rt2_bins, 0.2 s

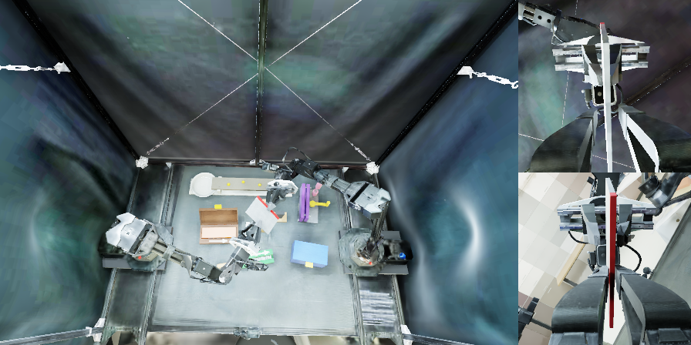R 100 -43 301, -84 54 6, 28 53 -80, 4. L 44 -5 306, 84 -54 -6, 28 53 -80, 17. Camera -218 -1 1239, 44 -1 -90, 2 -100 2

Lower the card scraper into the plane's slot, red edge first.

0 128 128 128 128 128 128 255 128 128 128 128 128 128 255
